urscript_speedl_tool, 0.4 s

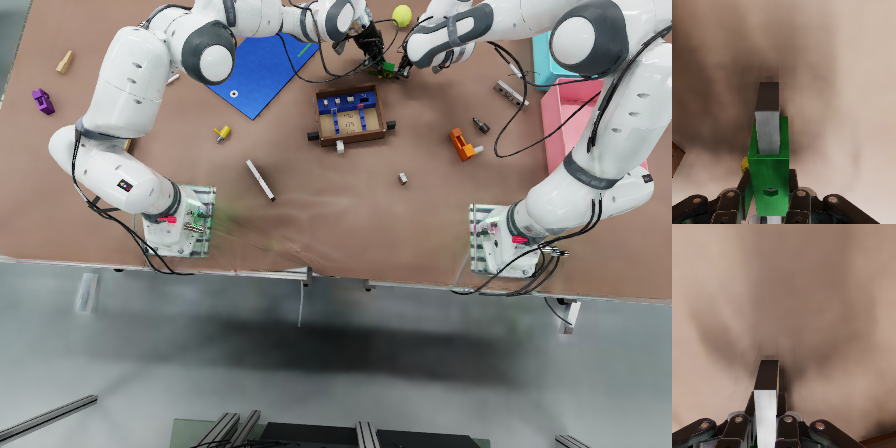R 220 1015 758, -26 96 7, -27 -1 -96, 15. L 161 993 775, 48 87 -13, 26 0 96, 28. Camera 1035, 0 98 22, 100 0 0

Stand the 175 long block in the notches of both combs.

speedl(in_tool([0.047, -0.001, -0.014, 0.00, 0.00, 0.00]), a=5) # right
rq_move(254) # right
speedl(in_tool([-0.001, -0.002, -0.001, 0.00, 0.00, 0.00]), a=5) # left
rq_move(255) # left
